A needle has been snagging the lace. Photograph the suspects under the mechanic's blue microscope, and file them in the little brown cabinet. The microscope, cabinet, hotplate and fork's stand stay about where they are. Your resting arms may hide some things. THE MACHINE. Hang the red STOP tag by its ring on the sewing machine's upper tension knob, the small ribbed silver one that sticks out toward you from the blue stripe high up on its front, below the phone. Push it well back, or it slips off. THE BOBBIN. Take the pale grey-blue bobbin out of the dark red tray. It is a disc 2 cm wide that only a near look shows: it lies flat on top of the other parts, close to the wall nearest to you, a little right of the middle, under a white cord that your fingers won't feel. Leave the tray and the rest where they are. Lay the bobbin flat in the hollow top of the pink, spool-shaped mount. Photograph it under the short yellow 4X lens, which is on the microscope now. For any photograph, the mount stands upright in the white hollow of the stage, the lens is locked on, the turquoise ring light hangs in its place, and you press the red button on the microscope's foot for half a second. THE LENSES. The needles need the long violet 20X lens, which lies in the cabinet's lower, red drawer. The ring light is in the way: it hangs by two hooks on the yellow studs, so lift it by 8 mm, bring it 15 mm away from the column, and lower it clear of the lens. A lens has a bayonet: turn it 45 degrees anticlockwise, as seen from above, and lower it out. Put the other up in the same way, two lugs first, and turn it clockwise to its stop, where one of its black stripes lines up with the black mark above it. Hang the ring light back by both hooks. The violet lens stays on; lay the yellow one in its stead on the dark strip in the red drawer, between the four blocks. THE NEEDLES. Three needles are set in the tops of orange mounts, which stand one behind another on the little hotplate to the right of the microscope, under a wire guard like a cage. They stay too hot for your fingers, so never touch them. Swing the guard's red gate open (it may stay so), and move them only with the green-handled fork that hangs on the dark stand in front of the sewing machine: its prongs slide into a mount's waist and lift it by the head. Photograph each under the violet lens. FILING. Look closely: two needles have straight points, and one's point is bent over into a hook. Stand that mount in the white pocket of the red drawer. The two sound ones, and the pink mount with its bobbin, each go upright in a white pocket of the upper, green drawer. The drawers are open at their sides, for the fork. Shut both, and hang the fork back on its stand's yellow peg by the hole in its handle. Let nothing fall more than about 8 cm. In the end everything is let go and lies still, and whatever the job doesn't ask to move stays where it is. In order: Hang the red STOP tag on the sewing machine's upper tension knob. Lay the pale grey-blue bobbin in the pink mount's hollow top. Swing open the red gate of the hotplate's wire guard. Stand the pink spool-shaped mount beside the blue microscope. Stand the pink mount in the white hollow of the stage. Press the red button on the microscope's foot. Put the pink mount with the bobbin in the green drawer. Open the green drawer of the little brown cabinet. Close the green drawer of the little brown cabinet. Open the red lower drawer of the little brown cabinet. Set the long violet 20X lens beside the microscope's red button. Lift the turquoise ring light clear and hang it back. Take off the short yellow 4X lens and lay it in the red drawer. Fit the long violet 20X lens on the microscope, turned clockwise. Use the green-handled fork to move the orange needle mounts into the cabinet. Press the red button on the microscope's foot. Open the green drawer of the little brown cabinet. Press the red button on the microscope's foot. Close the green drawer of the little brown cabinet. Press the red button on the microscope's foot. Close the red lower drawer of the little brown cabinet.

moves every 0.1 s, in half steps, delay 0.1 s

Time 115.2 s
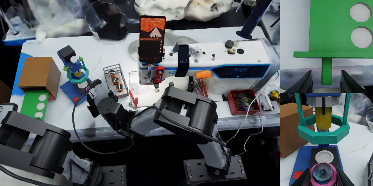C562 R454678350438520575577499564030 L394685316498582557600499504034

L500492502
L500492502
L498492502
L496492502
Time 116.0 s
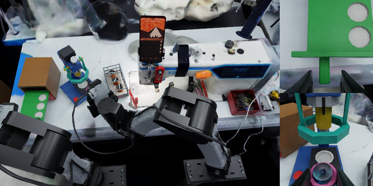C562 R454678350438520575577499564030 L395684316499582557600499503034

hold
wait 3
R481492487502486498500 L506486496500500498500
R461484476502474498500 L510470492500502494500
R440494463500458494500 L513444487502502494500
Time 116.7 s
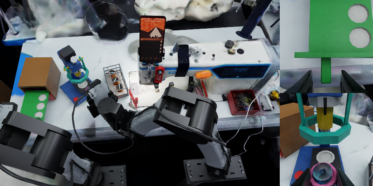C562 R453678349436520574575500566030 L395683316499582557600499503034

R430508453498446490500 L515426481504502494500
R417514442497432488500 L523424487514500497500
R409518434497422486500 L532430496524500499500
R405520441497418486500 L542458504524500497500
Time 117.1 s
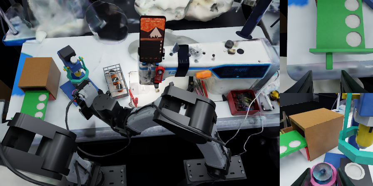C562 R441674343419519555556500583030 L394672313497581559600502504034

R406520447497418488500 L544480506520502497500
R410528460497422488500 L536502508514502493500
R417536468495426488500 L526510505510502490500
R423542478497442488500 L514510503508500492500
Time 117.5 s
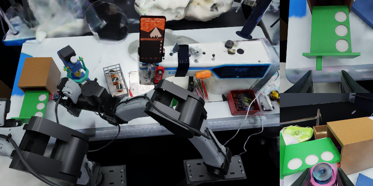C562 R424672339404519522522500598030 L399667313496576565600503504034

R429544485496456490500 L512510503506500494500
R433546485498468492500 L510510502504500494500
R435546483498478494500 L510508502504500494500
R453538484498486494500 L506506502
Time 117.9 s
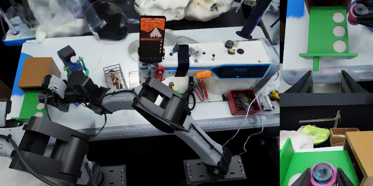C562 R411674340402518502502499600030 L400667313497575566600501504034

R469528484498490494500 L504504500
R485522481498492494500
R493518482498494494500
R497522486498496494500
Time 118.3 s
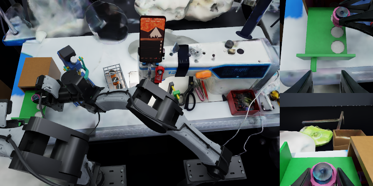C562 R406675340401517499498499600030 L400668314498574567600499504034

R499524488498496492500
R499524488498496492500
R499524488498498492500
R498520490498498494500
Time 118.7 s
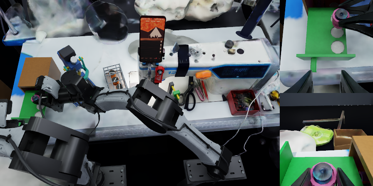C562 R406676339402519498498499600030 L400668314498574567600500504034

R498516494
R500510498
hold
hold
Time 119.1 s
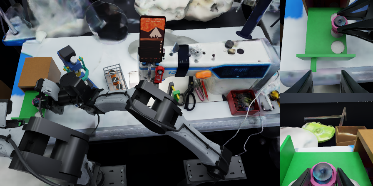C562 R406679338402521497497500600030 L400668314498574567600500504034

R500496502
R500496502
R500496502
R500496502
R500496502
R500496502
R500496502
R500496502
R500500502
R500506500502500502500
R500512500
R500518500
R500520498
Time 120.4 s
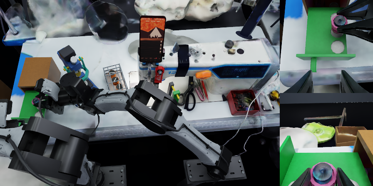C562 R405679338402520497497499600030 L400668314498574567600499504034

R502518498
R502512498
R502508498
R502510498
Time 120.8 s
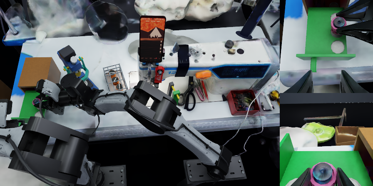C562 R405680338402520497497499600030 L400668314498574567600499504034

R502510498
R502512498
R502512498
R502514498
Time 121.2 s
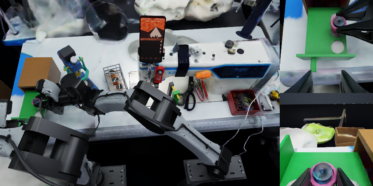C562 R405680338402519497497499600030 L400668314498574567600499504034

R504512498
R502508498
R502504498
hold
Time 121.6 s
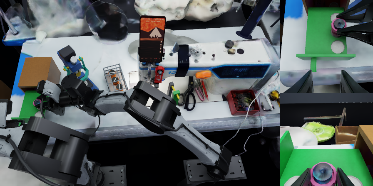C562 R406681338402520497497499600030 L400668314498574567600499504034

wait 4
R500504500
R500508500
R500508500
R500508500
R498506500
R498506500
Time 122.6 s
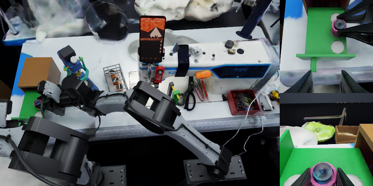C562 R406682338402520497497499600030 L400668314498574567600499504034

R498506500
R498504500
R498502500500500498514
hold
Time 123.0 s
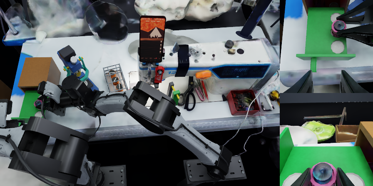C562 R406683338402520497497499600032 L400668314498574567600499504034

R500496502500500500496
R500496502500500500492
R500498502500500500495
hold
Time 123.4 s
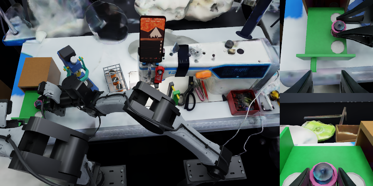C562 R406683338402520497497499600033 L400668314498574567600499504034

hold
hold
R500498502500500500513
R500496502500500500513
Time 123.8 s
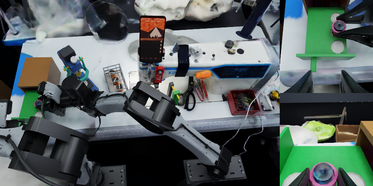C562 R406683338402520497497499600038 L400668314498574567600499504034

R500498500500500500507
R500498500
R500496502
R498496500
hold
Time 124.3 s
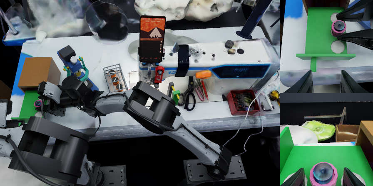C562 R406683338402521497497499600045 L400668314498574567600499504034

hold
hold
hold
R514466507502500504500 L494506506516506509495
R527432515506500510500 L488514509531510516495
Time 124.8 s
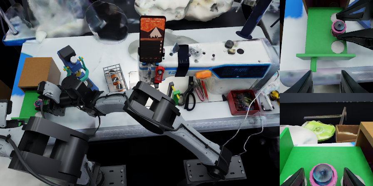C562 R406682338402521497497499600045 L400668313498574567600500504033

R553416521505506512500 L488542507545508516492
R575398526505512514500 L486558505551506514492
R593390532505532520500 L487558521537502512492
R598392537507548524500 L482548537521498511492
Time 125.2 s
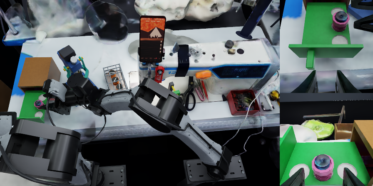C562 R415677339402521501501499600045 L400681311497562578600498505022

R613418529503566524500 L481518559511498513492
R625438530499580522500 L482500573510498506492
R616468512497570516500 L484492577508496502493
R602484495498558510500 L486494573506494498494
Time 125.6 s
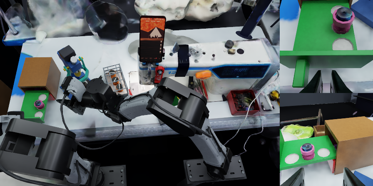C562 R434673340407519532532498595045 L400685320497559580600501503010

R574490496498542508500 L487492571504494498495
R558496497498530506500 L483488571504494500495
R536484504500520508500 L478486573504494502500
R524474505502512510500 L478484575506494504500
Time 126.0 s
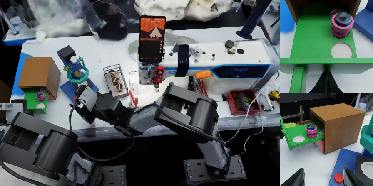C562 R442677338413522544545498589045 L401685329498559581600500503000

R514466503501508512500 L478484575506494504500
R510464500501506512500 L478482575506494506500
R510466498502504510500 L484482575506496504500
R510468496502502510500 L490480576506498502500
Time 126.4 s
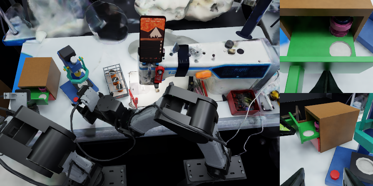C562 R443677339415521548548497588045 L401687340498559580600498503000

R506470496502502510500 L491476564506500504500
R502482498500502506500 L491476554508500504500
R500494498 L488476537508500506500
R502504500 L487476527508500506500
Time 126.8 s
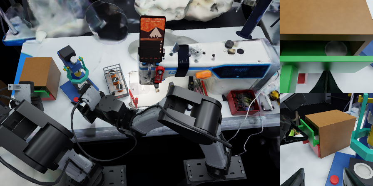C562 R444673338414517549549499587045 L402687347500559580600497503000

R502504500 L487476521506500506500
R502504500 L485476521506500508500
R502504500 L487476521506500508500
L487478519506500506500
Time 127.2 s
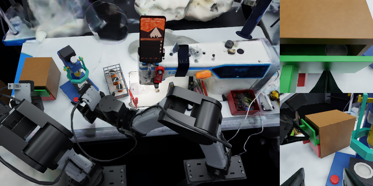C562 R444673338414517549549499587045 L402686347499559580600497503000

R500504500 L489480518506500506500
R500506500 L489484512506500506500
R500506502 L496492506
R500504500 L498496502
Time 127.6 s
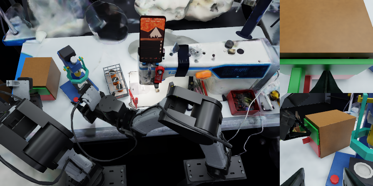C562 R444673338414517549549499587045 L401684349498557582600500503000

hold
hold
hold
hold
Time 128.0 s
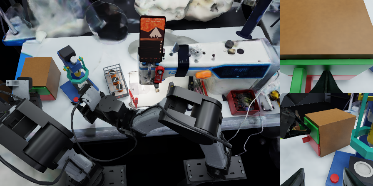C562 R444673338414518549549499587045 L400684349498557582600500503000

hold
L511490484500504496500
L520482469498506494500
L521470447494506492500
L519460429492504494500
L483482431488502499535
L457514440484502503535
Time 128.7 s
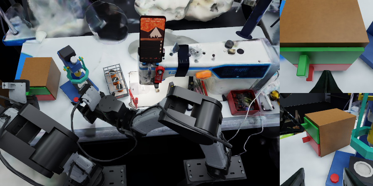C562 R444673338414518549549499587045 L400680343498559581600500503006

L457546480486502501522
L471566513490500498500
L497564522492502494500
L505548524494502496500
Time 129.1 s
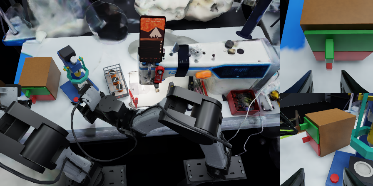C562 R444673338414518549549499587045 L393684341496562578600502503034

L506530510496500496500
L504520498496498496500
L506516492494498494500
L508518490494498492500
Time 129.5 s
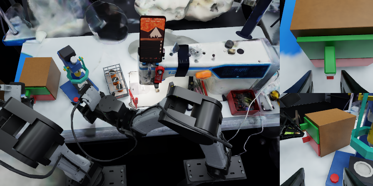C562 R444673338414518549549499587045 L392687344497562579600503502034

L511518488494498492500
L511518488494498492500
L511518488494498492500
L510516490494498492500
L510514490494498494500
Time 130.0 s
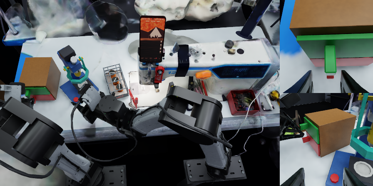C562 R444673338414518549549499587045 L393688344497563578600502502034

L506510494
L504504496
hold
hold
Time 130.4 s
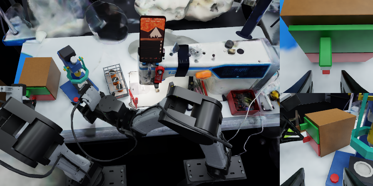C562 R444673338414518549549499587045 L394689343498564577600500503034

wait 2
L492502508502500504500
L487506513504498506500
L489520521504498504500
L493532530
L499534528502502502500
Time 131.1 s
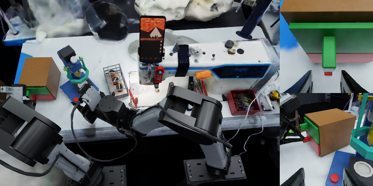C562 R444673338414518549549499587045 L393692344497564577600500504034

L501528524500502500500
L497512516502502502495
L493502512502500504495
L492498510504500504492
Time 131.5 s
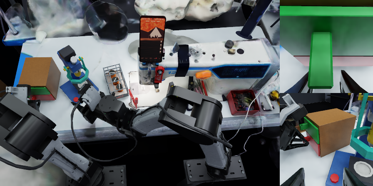C562 R444673338414518549549499587045 L394697347499565576600498503031

L494496508504500504492
L496498508502502504492
L498498506502502504494
L498500506
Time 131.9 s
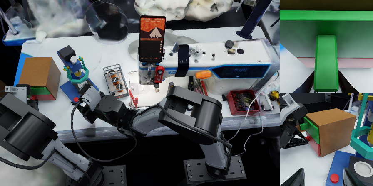C562 R444673338414518549549499587045 L394696347498564576600499504021

L498500506
L498500504
hold
hold
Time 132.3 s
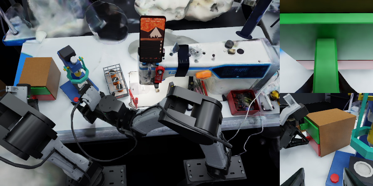C562 R444673338414518549549499587045 L393696348498564577600499503019

L500498500500500500495
L500498500500500500495
hold
hold
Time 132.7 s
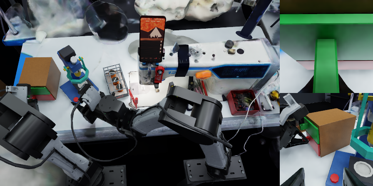C562 R444673338414518549549499587045 L393696348498564577600500503015

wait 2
L500498500500500500495
L500498500500500500495
L500498500500500500495
L498498500500500500495
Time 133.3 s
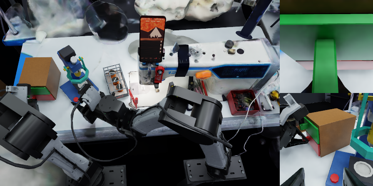C562 R444673338414518549549499587045 L394696348498564577600499503010

L498498500500500500495
L498498500500500500495
L498498500500500500506
hold
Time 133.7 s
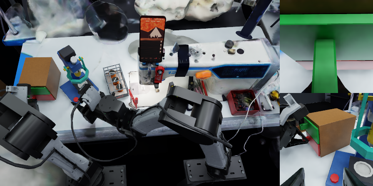C562 R444673338414518549549499587045 L394696348498564577600500503010

hold
hold
L501490486502502502500
L503484472504504502500
L510486456504506502500
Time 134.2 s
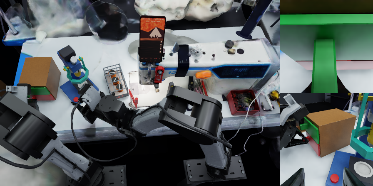C562 R444673338414518549549499587045 L394696347498564577600500502010

L513486441504506500500
L515488431504506500500
L518490427504506498500
L522494427504506498500
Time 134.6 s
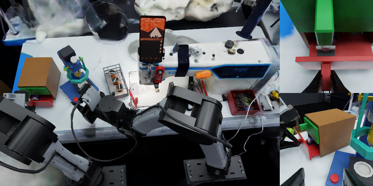C562 R444673338414518549549499587045 L394697339499565576600500502010

L524496427504506496500
L522496427504504498500
L520496427
L513498431504502500500
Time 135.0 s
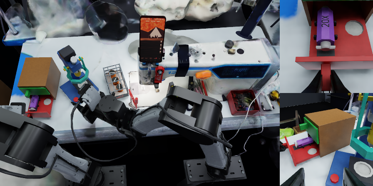C562 R444673338414518549549499587045 L394697327499565576600499501010

L507498434502498502500
L506498450
L506500462502498500500
L505498476
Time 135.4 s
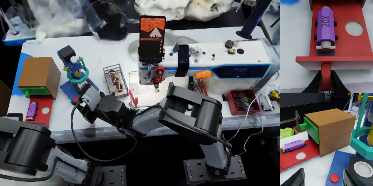C562 R444673338414518549549499587045 L394697318499564576600500502010

L505498486
L502498490
L502498490
L502498490502498500525
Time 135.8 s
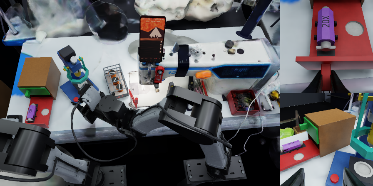C562 R444673338414518549549499587045 L394697317499564577600500502010

L502498490502498500525
L504498492502498500515
L508498502
L510498504
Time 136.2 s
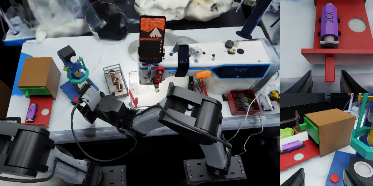C562 R444673338414518549549499587045 L393697315497564576600500504034

L508498504
L506498504
L504498504
L502498504
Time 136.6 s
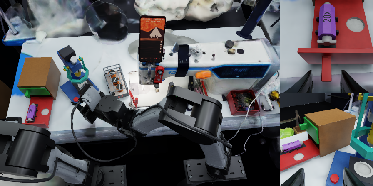C562 R444673338414518549549499587045 L394697315497564576600500504034

L500498502
L500498502
hold
hold
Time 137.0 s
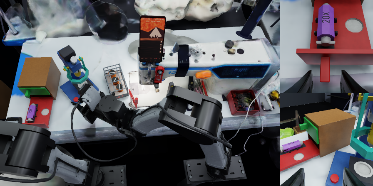C562 R444673338414518549549499587045 L394697315498564577600500503034

hold
hold
R517490515504508504540 L510490496496500494500
R533480532506516510540 L522478491493500488500
R560472539509524514534 L515458487481496487500
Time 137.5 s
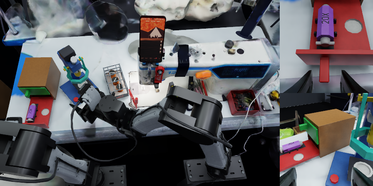C562 R444673339415517549550499587074 L395696315498564577600499503034

R584470542509532514514 L501444482471490489500
R610464543511538517507 L481456519448488496511
R622456544513542519500 L477478555432484495511
R614466536511536517500 L490502586436494495506
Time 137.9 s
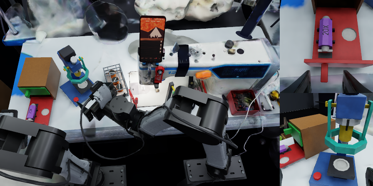C562 R456670343421510561561499579097 L395686318498573569600499504041

R601478529508530510500 L494512586446496495500
R575488518506522506500 L485520555460492496500
R556494509504516502500 L480522533470490499500
R536496506504510502500 L480518507478490499500
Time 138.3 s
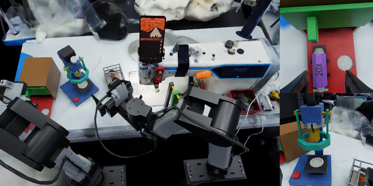C562 R470667346431504572572500570097 L396685336502586552600500497044

R524500505502506500500 L480514497484490501500
R518500505 L482514495488492501500
R518504505 L486514495490494500500
R516504505 L486512495490494500500
